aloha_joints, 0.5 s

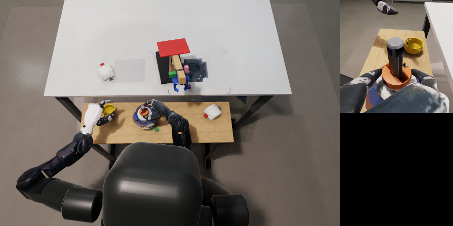R joints -25 16 3 9 -49 14 44, 433 106 43, -14 86 -49, 99 16 1, 46, tips -1 82 170, 6 146 175, -6 102 117, -26 105 118, -44 107 116. L joints -13 58 -45 -13 9 9 39, 426 248 102, 62 -65 -44, 69 18 70, 42, tips -6 75 182, -5 138 187, 9 98 122, 27 101 123, 45 104 119. Camera 12 -37 1085, 37 1 -93, 4 -100 0
[-0.228, 1.004, -0.779, -0.220, 0.148, 0.152, 0.673, 0.46, -0.006, 0.075, 0.182, -0.005, 0.138, 0.187, 0.009, 0.098, 0.122, 0.027, 0.101, 0.123, 0.045, 0.104, 0.119, -0.436, 0.279, 0.055, 0.156, -0.857, 0.241, 0.773, 0.49, -0.001, 0.082, 0.170, 0.006, 0.146, 0.175, -0.006, 0.102, 0.117, -0.026, 0.105, 0.118, -0.044, 0.107, 0.116]

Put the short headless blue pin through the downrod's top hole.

[-0.136, 0.912, -0.765, -0.252, -0.101, 0.174, 0.635, 0.54, -0.006, 0.075, 0.181, -0.005, 0.137, 0.186, 0.009, 0.098, 0.122, 0.027, 0.101, 0.123, 0.045, 0.104, 0.119, -0.436, 0.279, 0.055, 0.156, -0.857, 0.241, 0.773, 0.40, -0.001, 0.082, 0.170, 0.006, 0.146, 0.175, -0.006, 0.102, 0.117, -0.026, 0.105, 0.118, -0.044, 0.107, 0.116]
